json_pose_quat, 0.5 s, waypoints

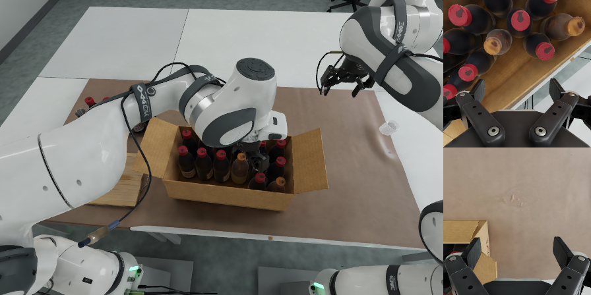R 550 -347 332, 0 -1 -100, -4 -100 1, 88. L 313 -42 275, 0 -1 -100, -72 -70 1, 87. Camera -7 -3 871, 52 5 -85, 7 -100 -1
{"right": {"position": [0.550, -0.347, 0.332], "rotation": [0.007, 1.000, -0.022, 0.002], "gripper": 0.088}, "left": {"position": [0.313, -0.042, 0.275], "rotation": [0.005, 0.921, -0.389, 0.002], "gripper": 0.087}}

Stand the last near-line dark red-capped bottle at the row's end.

{"left": {"position": [0.297, -0.093, 0.240], "rotation": [-0.002, 0.921, -0.388, -0.001], "gripper": 0.088}}
